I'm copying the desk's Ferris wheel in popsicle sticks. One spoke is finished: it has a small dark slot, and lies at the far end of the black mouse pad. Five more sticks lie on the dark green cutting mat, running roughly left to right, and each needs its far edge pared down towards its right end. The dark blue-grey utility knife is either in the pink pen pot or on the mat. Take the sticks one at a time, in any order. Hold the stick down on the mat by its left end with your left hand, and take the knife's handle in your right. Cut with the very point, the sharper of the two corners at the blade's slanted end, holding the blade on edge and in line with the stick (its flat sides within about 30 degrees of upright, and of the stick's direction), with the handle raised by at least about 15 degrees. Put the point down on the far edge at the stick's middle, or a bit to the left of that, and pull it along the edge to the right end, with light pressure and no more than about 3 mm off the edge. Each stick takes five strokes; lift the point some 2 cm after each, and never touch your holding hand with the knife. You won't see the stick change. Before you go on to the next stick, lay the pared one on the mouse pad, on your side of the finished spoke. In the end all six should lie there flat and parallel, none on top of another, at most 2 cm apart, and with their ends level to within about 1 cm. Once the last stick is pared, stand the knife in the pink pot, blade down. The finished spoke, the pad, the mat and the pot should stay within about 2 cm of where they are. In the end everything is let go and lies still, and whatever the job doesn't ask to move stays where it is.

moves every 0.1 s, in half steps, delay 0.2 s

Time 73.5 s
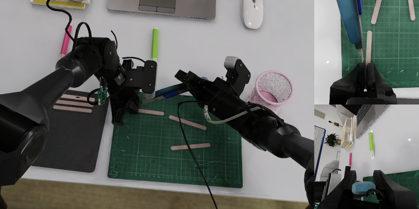C565 R525690353443544570555583492029 L497710345532594493488496401000

R502518500 L487554477486500507500
R502512500 L487554479486500507500
R500508500 L487554477486500507500
R500508498 L487554477486500507500
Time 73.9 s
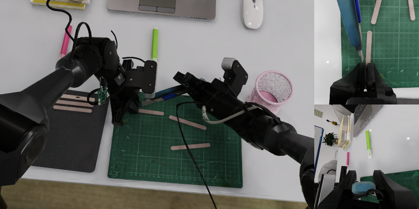C565 R525692353444546569556583491029 L497710345532594493488496401000

R502508498 L487554477486500507500
R502508498 L487554479486500507500
R502508498 L487554477486500507500
R502506498 L487554477486500507500
R502506498 L487554477486500507500
R500504500 L487554479486500507500
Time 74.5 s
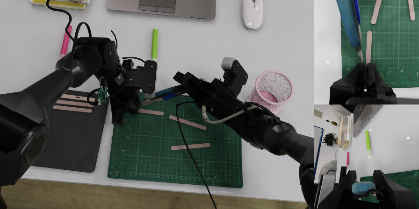C565 R525693353444546569555583490029 L497710345532594493488496401000

R500502500 L487554477486500507500
L487554477486500507500
R500506500 L487554477486500507500
R500510498498500498490 L487554477486500507500
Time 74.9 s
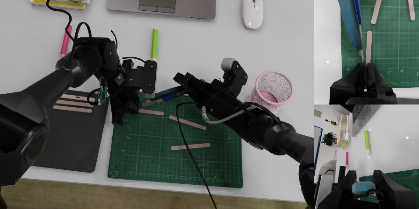C565 R525693353444547568556582489029 L497710345532594493488496401000

R500510496 L487554477486500507500
R502508494 L487554479486500507500
R510506492498500498490 L487554477486500507500
R517508487496502498490 L487554477486500507500
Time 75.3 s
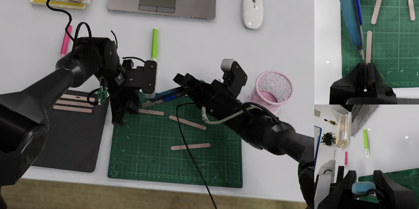C565 R525694353444547568556582489029 L497710345532594493488496401000

R535510482494506498490 L487554477486500507500
R555510477494512496490 L487554477484500507500
R565510477494514496490 L487554477486500507500
R567510479494514496490 L487554477486500507500
R567510481496514496490 L487554477486500507500
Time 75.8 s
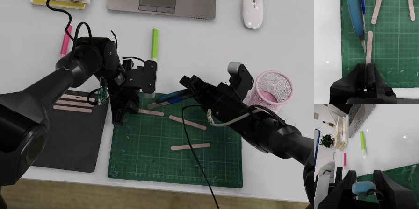C565 R529695351447549569555582485029 L497710345532594493488496401000

R565510483496514496490 L487554477486500507500
R547488484502510496490 L487554477486500507500
R531468486508506498490 L487554477486500507500
R494450492514498499490 L487554477486500507500
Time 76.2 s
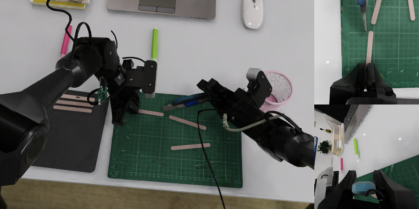C565 R539694349452550572554581479029 L497710345532594493488496401000

R464442500516490501490 L487554477486500507500
R434468511512484501490 L487554477486500507500
R415488522508480502490 L487554477486500507500
R429516524502484500490 L487554477486500507500
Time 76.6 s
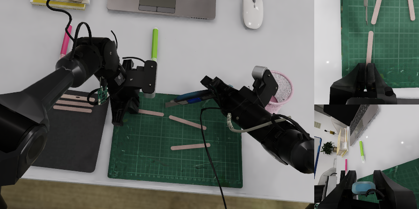C565 R538687348451545574555583485029 L497710345532594493488496401000

R449538519496488498490 L487554477486500507500
R473538513494494498490 L487554477486500507500
R487528511 L487554477486500507500
R492518506498498500490 L487554477486500507500
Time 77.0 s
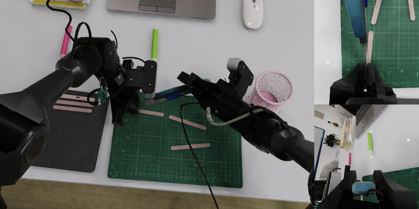C565 R526690351444545570556583491029 L497710345532594493488496401000

R496512504 L487554477486500507500
R496502504 L487554477486500507500
R498496504 L487554477486500507500
R498496502 L487554477486500507500
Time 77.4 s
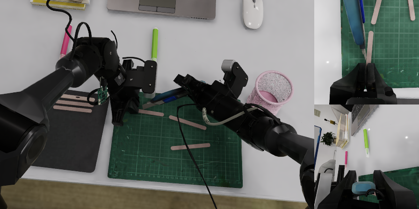C565 R525694352444547568556582489029 L497710345532594493488496401000

R498496502 L487554477486500507500
R498496502 L485554477486500507500
L487554477486500507500
L487554477486500507500
L487554477484500507500
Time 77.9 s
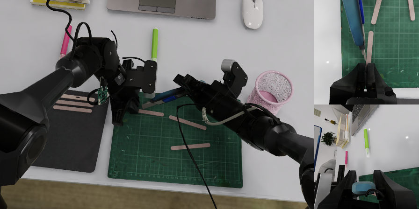C565 R525694352444547568556582490029 L497710345532594493488496401000

L485554477486500507500
L485554477486500507500
L487554477486500507500
R502500502498502500490 L487554477484500507500
R502502504 L485554477484500507500
L487554477486500507500
R502504500 L487554477486500507500
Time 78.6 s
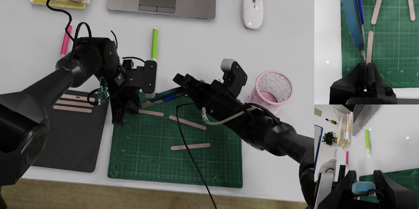C565 R525693353443546568556582491029 L497710345532594493488496401000

R502510500 L487554477486500507500
R502514500496502498490 L485554477486500507500
R502514496 L485554477486500507500
R502512494496500498490 L487554477486500507500
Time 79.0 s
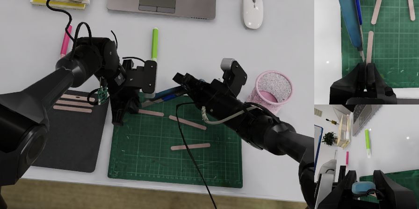C565 R525694353443546568556582490029 L497710345532594493488496401000

R509510490496500498490 L487554477484500507500
R517510485494502496490 L487554477484500507500
R537512480492508496490 L485554477486500507500
R555512475492512496490 L485554477486500507500
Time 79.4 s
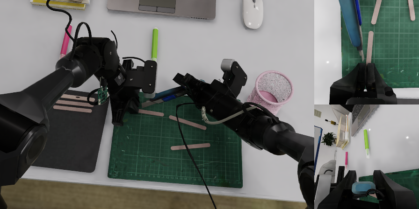C565 R525694353444547568556582489029 L497710345532594493488496401000

R565512475492514496490 L487554477486500507500
R567512477492514494490 L487554477484500507500
R565510479494514494490 L485554477484500507500
R563512479494514494490 L485554477486500507500
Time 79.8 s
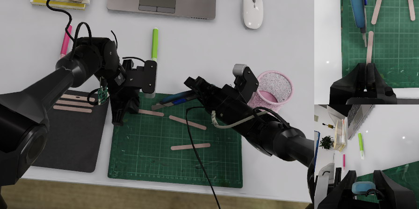C565 R532695351448549570555582483029 L497710345532594493488496401000

R547492480500510496490 L487554477486500507500
R531470480506506498490 L487554477486500507500
R493454488512496499490 L487554477486500507500
R464446498514490501490 L487554477486500507500
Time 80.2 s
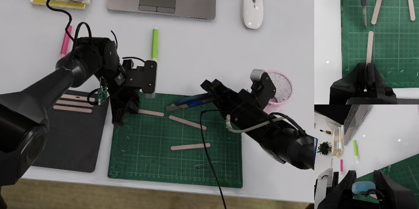C565 R541693348453549573554582479029 L497710345532594493488496401000

R432472509510482499490 L487554477484500507500
R413492520506478500490 L485554477484500507500
R427522522500482498490 L485554477486500507500
R447546517492488496490 L487554477486500507500
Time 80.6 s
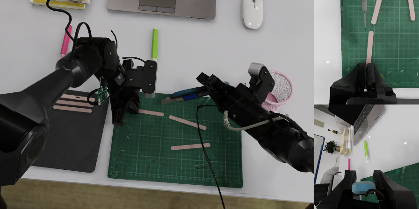C565 R535685350449543574554584489029 L497710345532594493488496401000

R470546510492494496490 L485554477486500507500
R484536505494496496490 L485554477484500507500
R494524502496498496490 L485554477484500507500
R496518502 L487554477486500507500
